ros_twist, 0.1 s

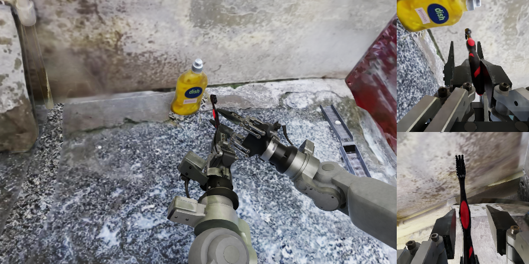R 620 -48 181, 56 82 8, -17 21 -96, 35. L 571 -39 199, 96 -21 -20, 16 -21 97, 14. Camera 151 203 844, 53 -25 -81, -13 -97 21

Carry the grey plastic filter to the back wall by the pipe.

right_twist: {linear: {x: -0.011, y: -0.019, z: -0.008}, angular: {x: 0.00, y: 0.00, z: 0.00}}
right_gripper: {position: 0.036}
left_twist: {linear: {x: 0.000, y: 0.000, z: 0.000}, angular: {x: 0.00, y: 0.00, z: 0.00}}
left_gripper: {position: 0.000}
